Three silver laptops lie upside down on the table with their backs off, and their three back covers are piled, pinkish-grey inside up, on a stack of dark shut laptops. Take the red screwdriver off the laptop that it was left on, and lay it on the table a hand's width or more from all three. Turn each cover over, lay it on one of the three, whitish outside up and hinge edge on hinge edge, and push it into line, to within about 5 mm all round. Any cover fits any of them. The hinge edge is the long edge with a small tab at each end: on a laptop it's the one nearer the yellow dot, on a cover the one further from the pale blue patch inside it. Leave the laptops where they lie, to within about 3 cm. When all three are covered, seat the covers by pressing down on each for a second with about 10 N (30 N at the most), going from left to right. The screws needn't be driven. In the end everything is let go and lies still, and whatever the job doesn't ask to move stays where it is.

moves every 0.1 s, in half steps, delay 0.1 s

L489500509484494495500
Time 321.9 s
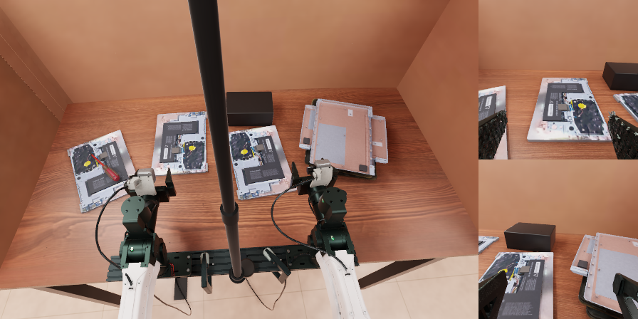C557 R552680364487504599599498513091 L431681358495510599600501505092

L477500516467490489500
L457502535445482481491
L440488549440474479491
L427498562434470474489
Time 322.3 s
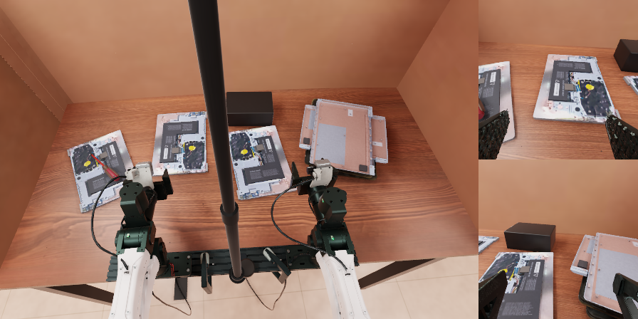C557 R552680364487504599599498513091 L426686361487541590599497515083

L416510569432466472493
L400518572434460470491
L388522573436456469494
L370528564440452469491
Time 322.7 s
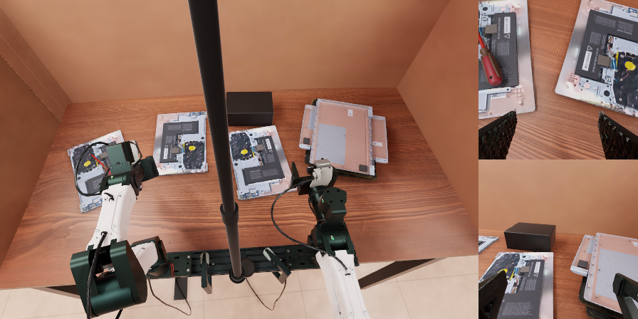C557 R552680364487504599599498513091 L409697370483586548591495541070

L359528557442450471493
L351534550448448472491
L350542546452448472494
L369544535462456479494
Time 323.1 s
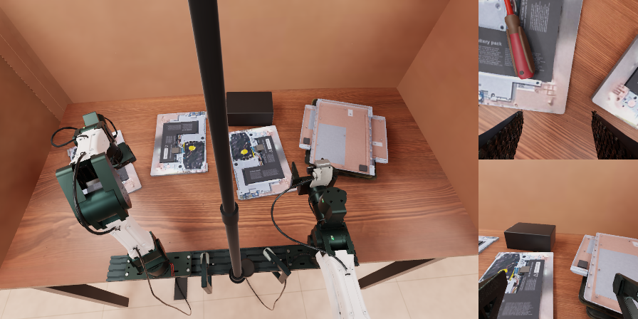C557 R552680364487504599599498513091 L390704374493599511577498563060

L389544529471464484500
L432522518487478493500
L458506517498486502500
L485492509502494502500
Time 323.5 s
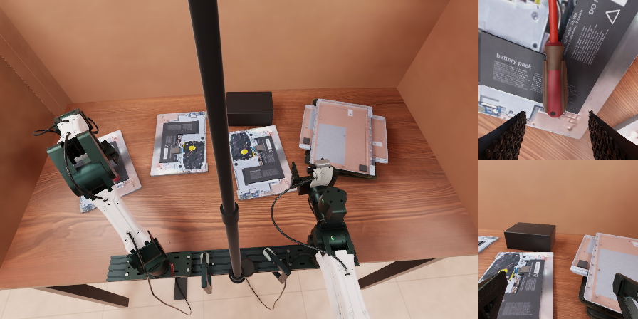C557 R552680364487504599599498513091 L378711377501600498568501574057

L493492509504500502500
L495494508
L493494507
L496494506
L496494506
L496494506
L496494506
L496494506
L496494506
L496494506
L496494506
L496494506
L496496504
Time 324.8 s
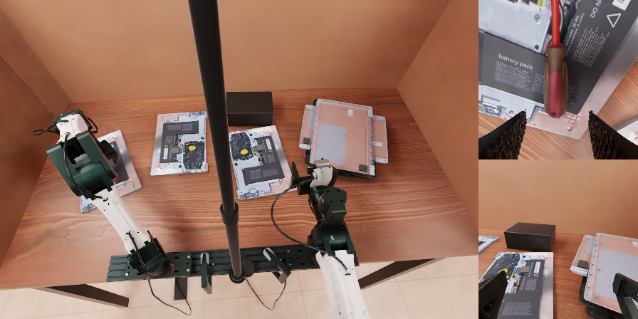C557 R552680364487504599599498513091 L378710377501600498567501574057

L498498502
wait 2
L494512500502498500500
L490526497502498502500
L490540495
L497554484
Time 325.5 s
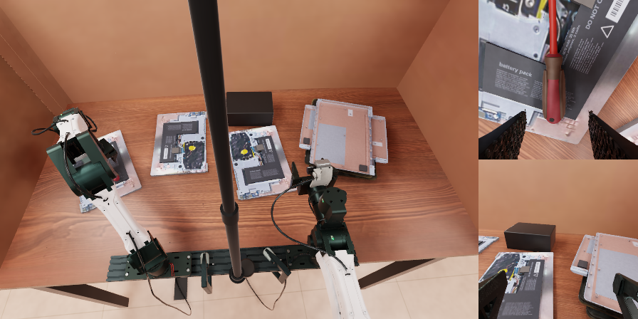C557 R552680364487504599599498513091 L376711380498600502567500574057

L500556480494498496500
L502556480494498496500
L504556480494498496500
L506560478492498495500
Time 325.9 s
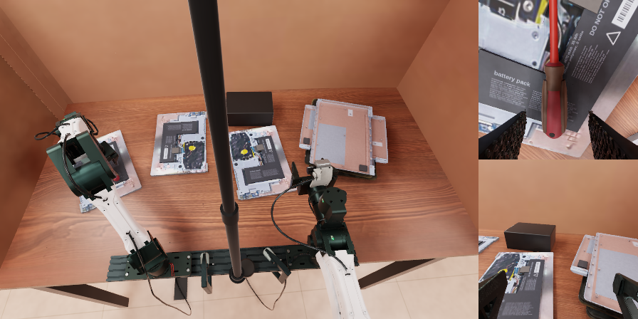C557 R552680364487504599599498513091 L376716379497600503567499574057

L506556480490498495500
L506552480491498493500
L503542482492498495495
L503534484494498498495
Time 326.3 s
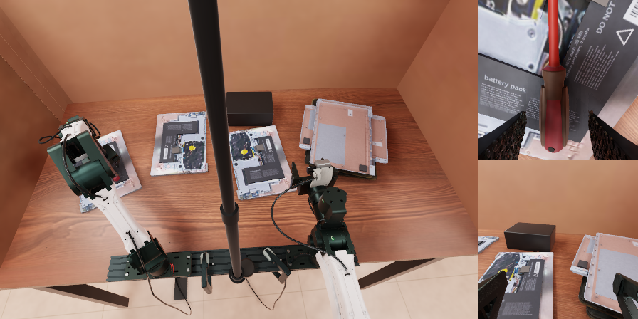C557 R552680364487504599599498513091 L376719379498600502567500574054

L503532484494498498492
L503530482494498496492
L505530482494498496492
L505530482494498496492
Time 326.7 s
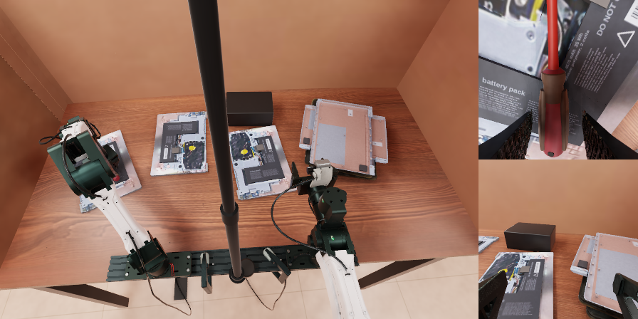C557 R552680364487504599599498513091 L375720380497600503567499574043

L508530481492498495492
L510530479493498493492
L510530479493498493492
L510530479493498493492
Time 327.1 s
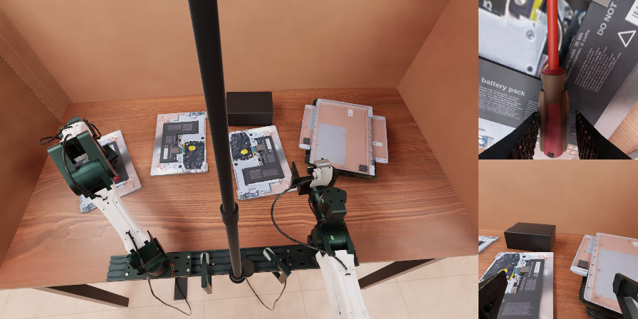C557 R552680364487504599599498513091 L376720379498600503567500574030

L508530479493498493492
L508530479493498493492
L508528481492498495492
L508528481492498495495
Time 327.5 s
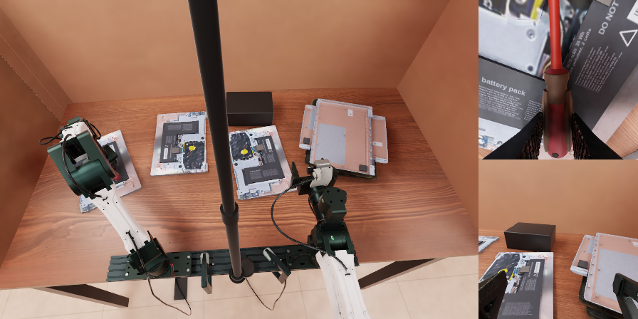C557 R552680364487504599599498513091 L376720379498600503567500574027

L508528479492498495495
L508528481492498495506
L508528481493498493500
L508528481493498493500
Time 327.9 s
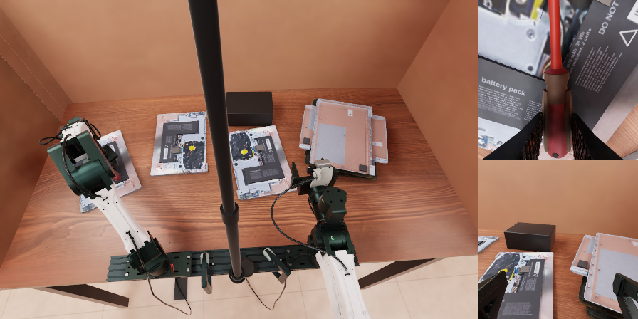C557 R552680364487504599599498513091 L376720379498600503567500574027

L508528481492498495500
L508528481492498495500
L508528481492498495500
R509502517487502511500 L506510476491498493500
R519506532474502522500 L504492472489498493500
R540520555456506545492 L512456479492506495500
R551508568453508562492 L512420495500514500500
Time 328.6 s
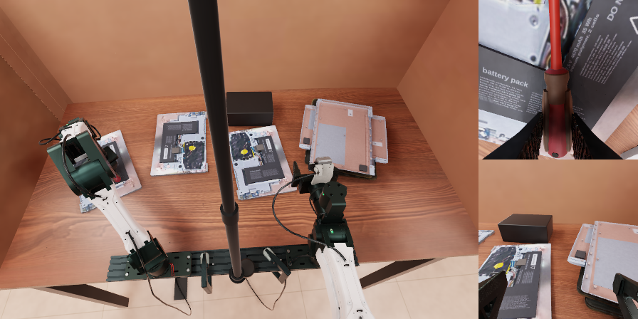C557 R559686369492523597599512505086 L378718375503600496568502573027

R568500572459510581490 L539422491500538500500
R578492571470514590494 L566430483502558500500
R592472548488518597492 L591444473502584500500
R598458530498520600494 L612464459496602496500
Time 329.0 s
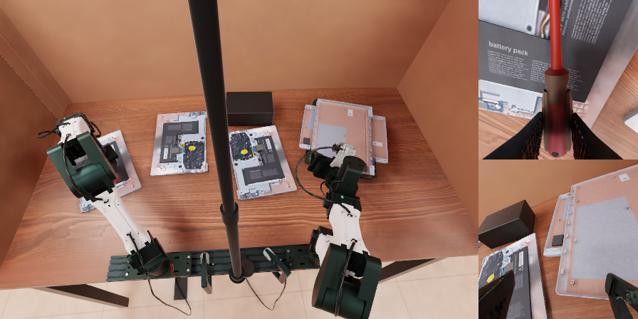C557 R577691378493540591583553483074 L388710371503600494586500551027

R597454496506526603492 L612476453496612496500
R592458474509528605494 L608480453496614496500
R565498441507532607492 L602480452500616496500
R543536421501534608494 L598482452502618496500
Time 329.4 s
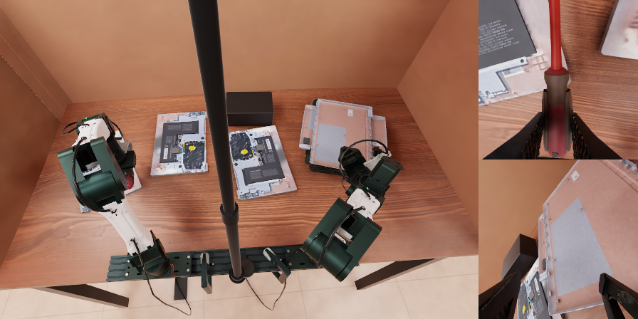C557 R593690373496536593546584470065 L404708364504599490600497504027

R514562425498532598492 L595488448502618496500
R497578436497528588495 L591492445502618496500
R488562471497520562500 L589496443502618494500
R490546497497514540500 L587498443505618492500
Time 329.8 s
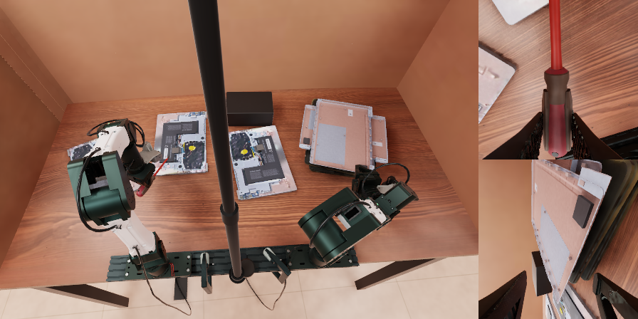C557 R596701362498537593497593463058 L422706353502599488580492441027

R491528513498506522500 L583500441507616491500
R493522517497504516500 L581502438507616489500
R495516512497502510500 L578506436507616489500
R496512506497502508500 L576508434507616489500
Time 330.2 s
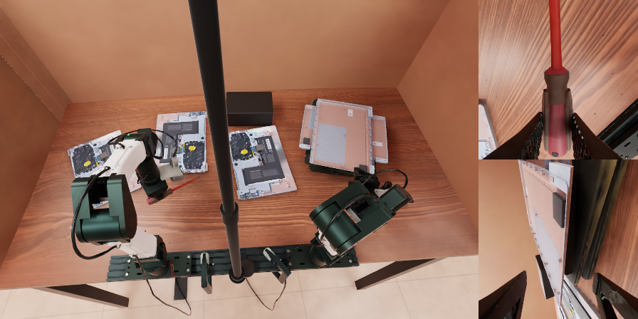C557 R596704364498536593490593464058 L434707343499599490532490406027

R500502502498502504500 L570512432507614487500
R504494504500500498500 L566516431507612485500
R504492504 L553534442507596487500
R503492506 L544548451505580486500
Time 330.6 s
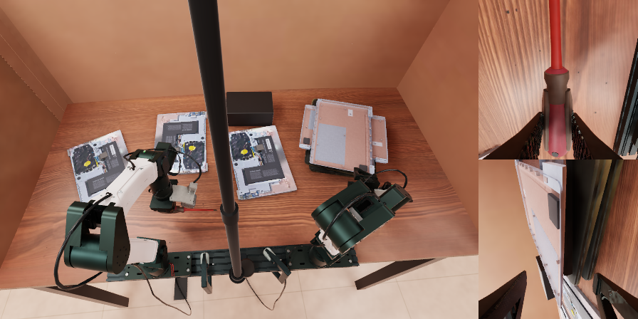C557 R596704364498537593489592463058 L443710333500600494478494403027

R503492506 L527570464499550492500
R503492506 L514582471497530494500
R503492506 L508572477494514496500
R503492506 L504558474492508497500
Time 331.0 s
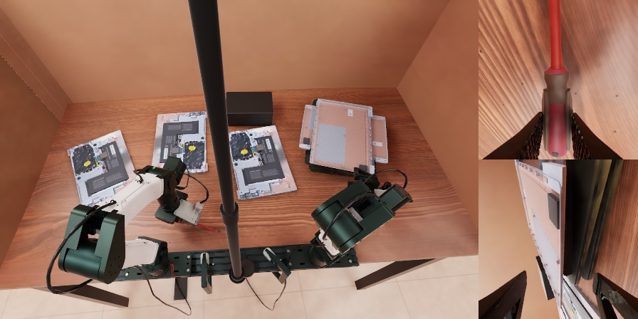C557 R596704364498537593489592463058 L445721331501600495463496407027

R504490504 L507538483494506496500
R506490504 L507528485494504496500
R506490504 L507520485494504496509
R506492504 L507520485494504496500
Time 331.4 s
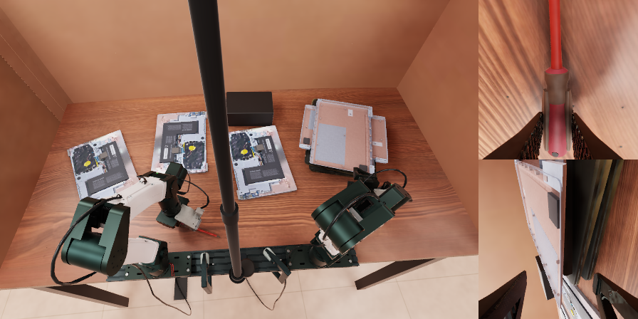C557 R595704364498537593489592463058 L445724330501600494462495407027

R506490504 L510506495498504496528
R506490504 L513494507502504494528
R506490504 L512476505502502494514
R506490504 L509460507502502494500
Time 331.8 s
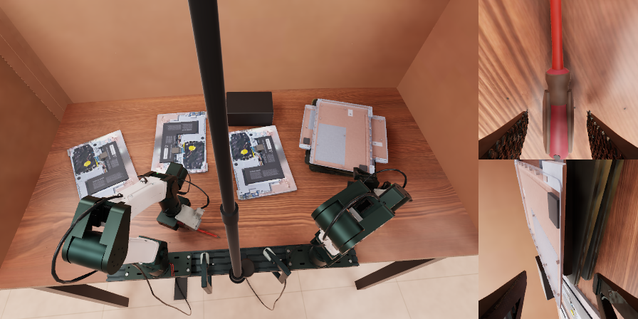C557 R595704364498537593489592463058 L445724331501600494462495408054

R506490504 L509434515506500495500
R506490502 L510418521508500495500
R504492502 L510422521511500493500
R502496502 L509434517508500495500
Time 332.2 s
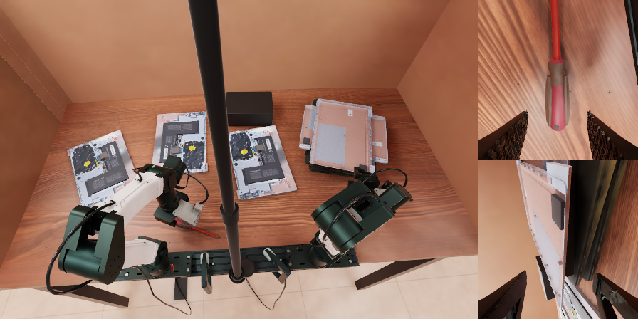C557 R596703364498537593490593463058 L445713332501600495462496408054

L507460509504500494500
L507478509504500494500
L506490504
L504492502504500496500
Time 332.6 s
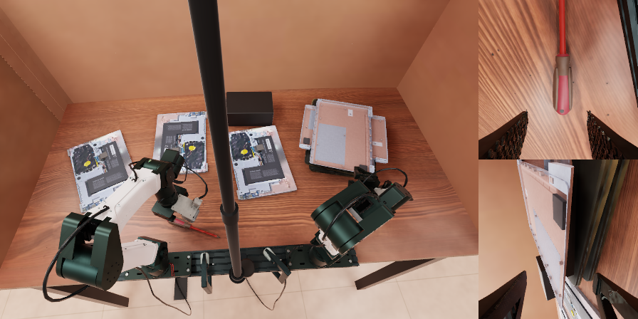C557 R596703364498537593490592463058 L445709332502600496461497408054

L504492502
L504492502
L504494500
L504494500
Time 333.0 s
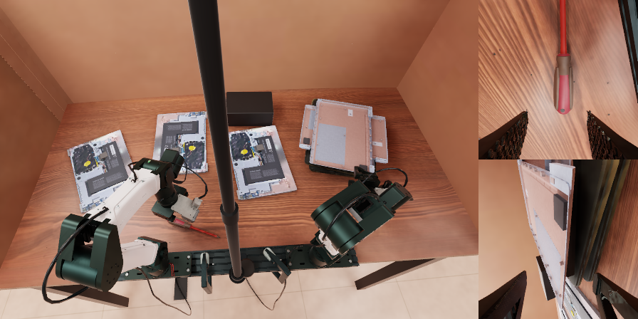C557 R596703364498537593491593463058 L446709333502600497461498408054

L504494500
L504494500
L504494500
L504496500
L504496500
L504496500
L504496500
L504496500
L504496500
R501502506 L504496500
R503504514 L504498500
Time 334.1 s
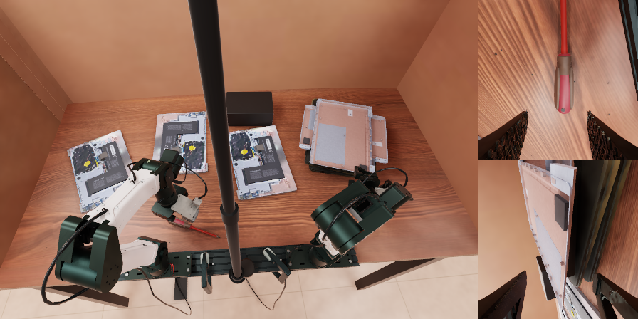C557 R596703365498536593492593464058 L446708333502600498461499408054

R508502527502500498500
R511502533
R509506535500502502500
R509510535
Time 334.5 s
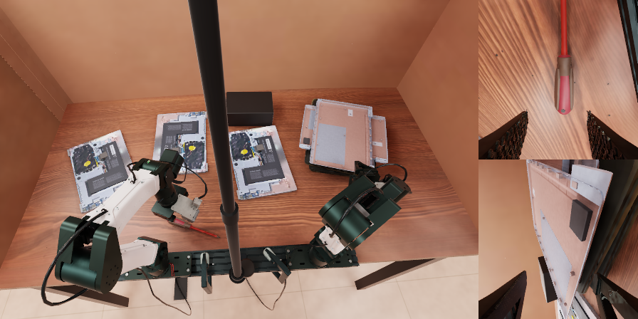C557 R598701371498533594496594467058 L446708333503600498461499408054

R505518531498504506500
R504520530498504506500
R502520524498504506500
R500520520496504506500
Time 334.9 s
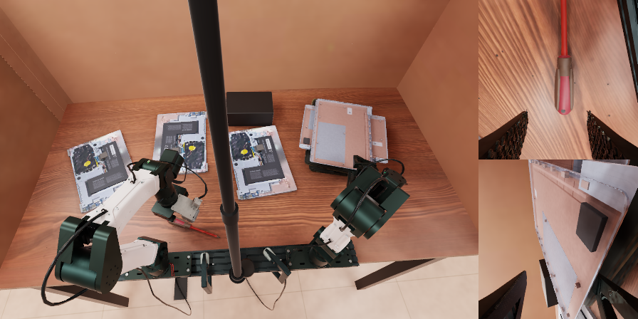C557 R598703377498532595496595468058 L446708333503600498461499408054

R503516510496504506460
R504514504496504504460
R504492504504500498463
R501472506511498491481
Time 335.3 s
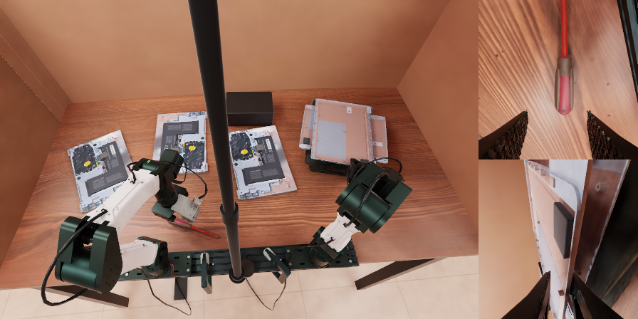C557 R598703378499533594495594467008 L446708333503600498461499408054

R494478498508496497493
R485486487506496502493
R481484484506496502493
R480480480508494503493
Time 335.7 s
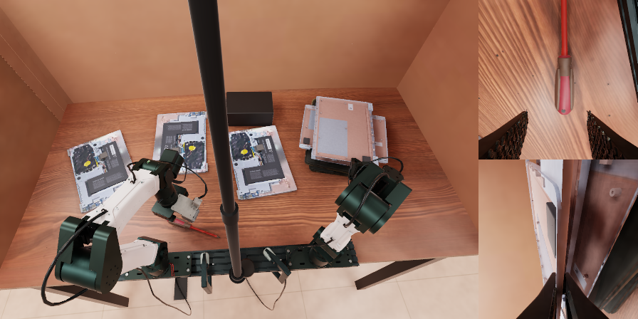C557 R598700378500530596497595470007 L446708333503600498461499408054

R487462489510494499493
R498442498512494495493
R502424498510496495493
R504410500511496493493
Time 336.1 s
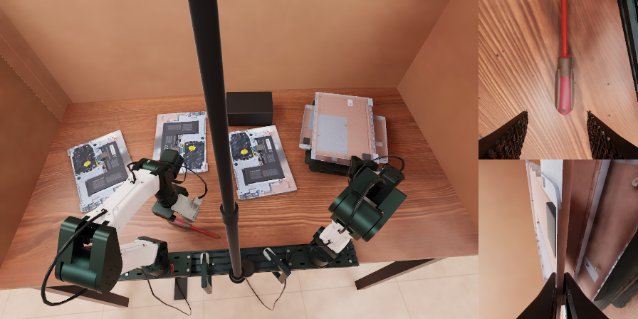C557 R597696378498529596496596471007 L446708333503600498461499408054

R504410498513496491493
R504418498513496491493
R502446496508496495493
R502466496506498495493
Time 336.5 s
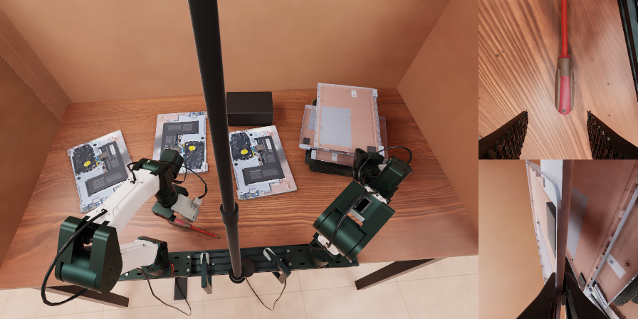C557 R597686378498526596498596474007 L446708333503600498461499408054

R495510490498500504493
R488548481487502513493
R487546483489502513493
R489538485491502509493
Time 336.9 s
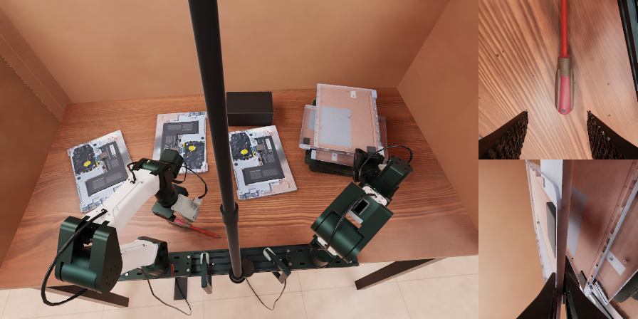C557 R597688377498529596495596471007 L446708333503600498461499408054

R493526487494502505493
R495522488496500506493
R495520488
R493518489
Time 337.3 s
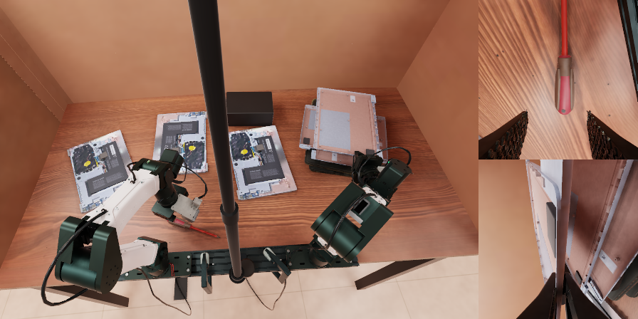C557 R597689377498530595494595470007 L446708333503600498461499408054

R491518491
R491518491
R491518489
R493518489
R491518489
R491518491
R491518491
R491518489
R493518489
R484498505499494484493 L504488520506488497500
R476478520499488464493 L511476539515478491500
R461458537499482440493 L512474551517464489500
R458430553501478418493 L512478553517456487500
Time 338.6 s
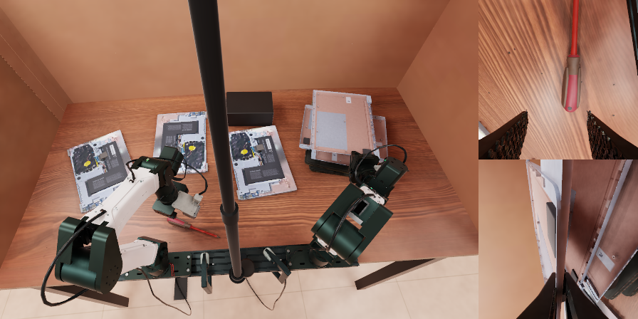C557 R592691379496535594503594465007 L448705337506600504468506405054

R459406557508480404493 L508480553515452485500
R464400551511484397493 L506482551513450485500
R467400539511490397493 L504480550513450485500
R467398533511494397493 L504480550511450485500
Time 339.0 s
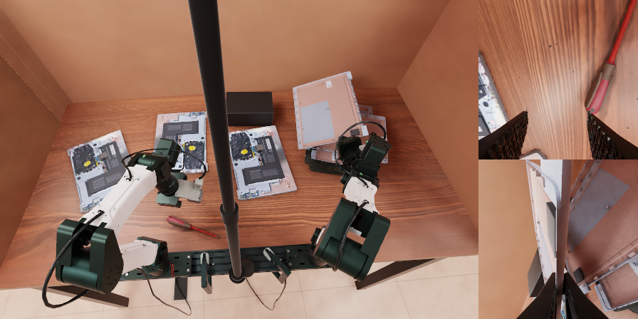C557 R581679388497535594549582471007 L449701346511598516491517402054

R468390523515500395493 L502480552511450485500
R469382515517502395493 L502480552511450483500
R470378500517506395493 L498480552511448483500
R469378491517510397493 L496480554512448481500
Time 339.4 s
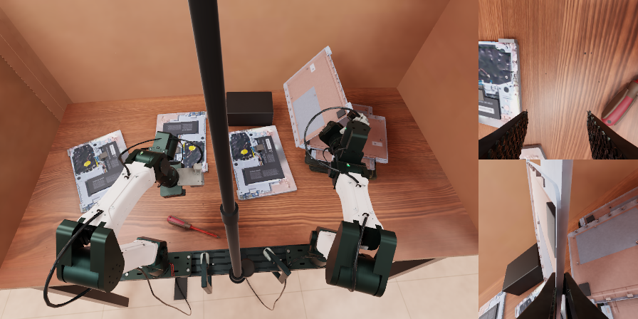C557 R569663392505528596587545482007 L450697355513595530519527406054

R468380477515512397493 L491478557512446481500
R468384469512516399493 L489476559512444481500
R469398459508518398493 L489474561514442479500
R470408453506518400493 L489472563514442479500
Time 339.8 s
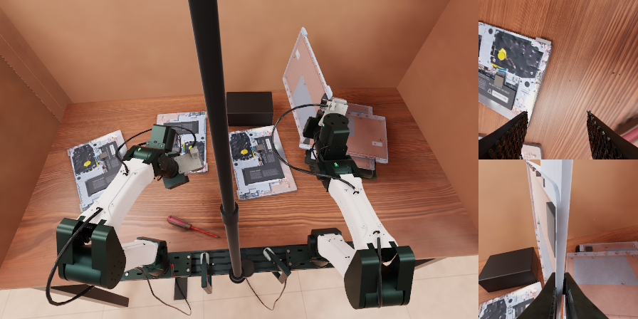C557 R558650390512519597599504487007 L451692363515590540542531415054

R468432447498516402493 L485474561512442477500
R468448447492516401493 L483474561512442477500
R464474451486510401493 L481476559512444475500
R459494457482506402493 L479476556512446475500
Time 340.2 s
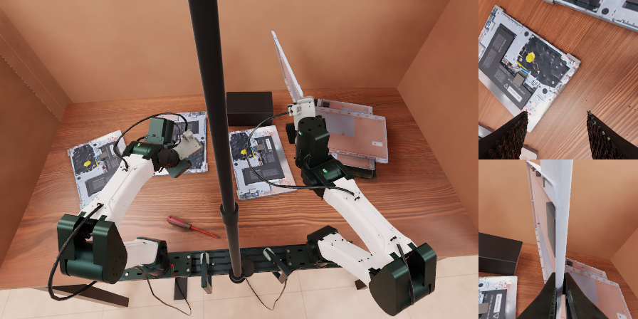C557 R543645382516515598586450494007 L451686374515583553568530434054

R457528458476502400493 L478478552510448477500
R451556462472496399493 L478478550510450477500
R449570464472492401493 L478480548510454479500
R449580464474488402493 L478482546510456479500
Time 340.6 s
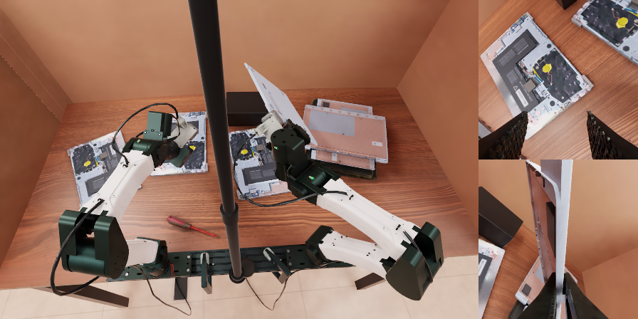C557 R531650376514519597558419508007 L451682380514578561582524449054

R451590462476484404493 L476484542510460481500
R453596460476480404493 L477486540507462483500
R463590467481482418493 L477488534507466485500
R470584475486484431493 L477492532505472488500
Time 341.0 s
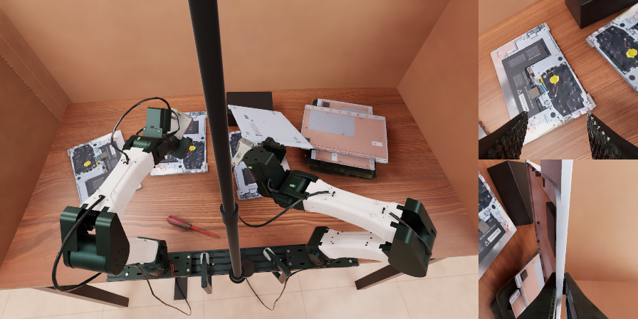C557 R517665370507528596510404527007 L450678386513573567592516465054

R490570495492492453493 L478494522504478494500
R503560508496498470493 L480494518504484498500
R513548513498502480493 L485508507500490502500
R515546511497504482493 L488522497496496504500
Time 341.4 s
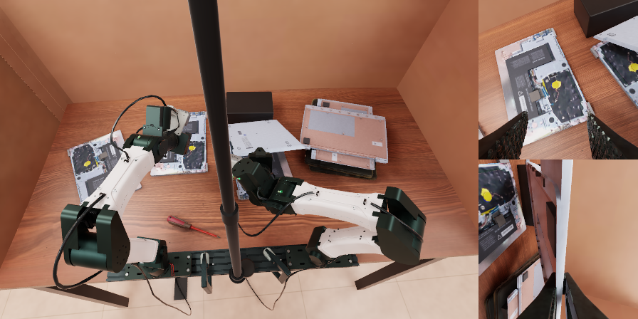C557 R514671370505528596498404528007 L450678387512572568594514469054

R519538508497504486493 L488522497496498504500
R524530506497506488493 L488522497496498504500
R516518501499504492493 L488522497496496506500
R506510499498502498493 L486520497496496506500
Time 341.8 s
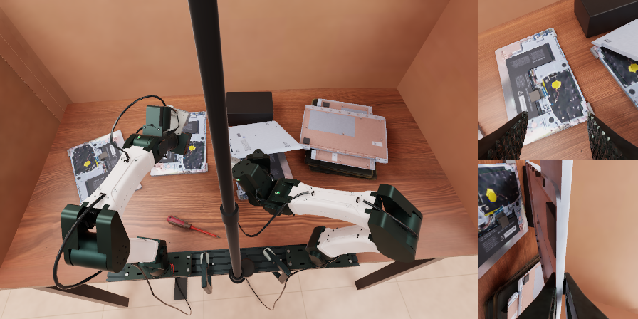C557 R513673370505529596495404529007 L450678387512572568594514469054

R506510499 L486520497496496506500
R510510499 L486520499496496506500
R512508501500506498493 L486520499496496506500
R512508501500506498493 L486520499496496506500
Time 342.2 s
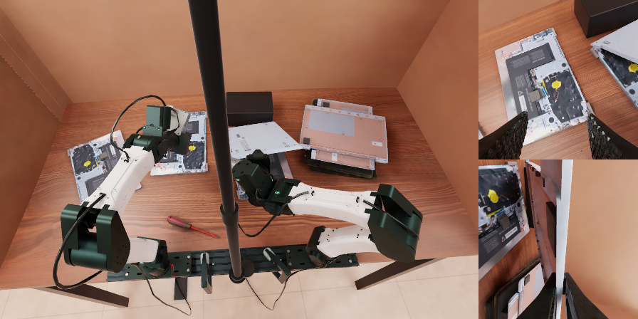C557 R513674370504529595495405530007 L450678387512572568594514469054

R512508501500506496493 L486520497496496506500
R512508501500506496493 L486520497496496506500
R512508501500506496493 L488520497496496504500
R512506501500506498493 L490520497496496504500
R512506501500506498493 L490520497496498504500
R512506501500506498493 L488520497496498504500
R512504501502506498493 L488520497496498504500
R512504501502506498493 L488520497496496504500
R512504501500506498493 L488520497496496506500
R512504501500506498493 L488520497496496506500
R524514504504510494493 L490520497496498504500
